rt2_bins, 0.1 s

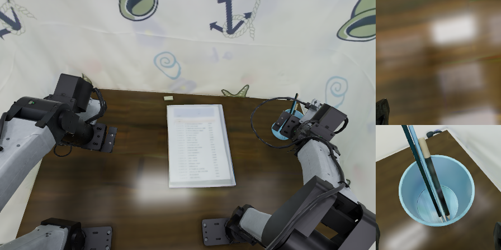R 295 -461 127, 60 -40 -69, -56 -83 0, 98. L 253 177 138, 24 -5 -97, -18 -98 0, 97. Camera -3 -5 706, 47 -14 -87, -7 -99 12

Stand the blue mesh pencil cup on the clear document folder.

0 129 127 127 128 128 128 0 128 128 128 128 128 128 0
